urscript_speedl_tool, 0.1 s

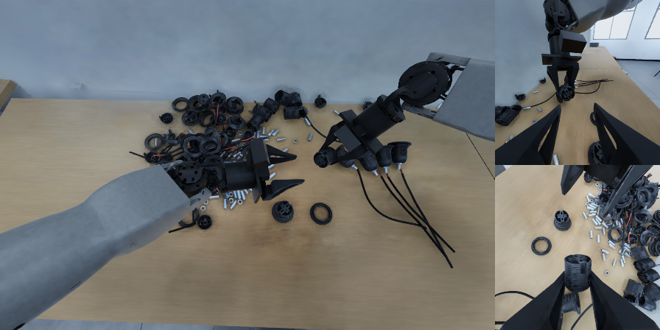R 184 459 238, -51 83 -20, -56 -15 82, 36. L 93 425 186, 98 11 16, 16 1 -99, 54. Base. Head 0 62. Camera 573, -1 91 42, 100 1 0

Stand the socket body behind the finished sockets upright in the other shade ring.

speedl(in_tool([0.064, -0.036, 0.017, -0.24, 0.29, 0.60]), a=5) # right
rq_move(187) # right
speedl(in_tool([-0.001, 0.001, 0.003, 0.00, 0.00, 0.00]), a=5) # left
rq_move(103) # left
set_base([0.000, 0.000, 0.00])
set_head([0.00, 0.00])
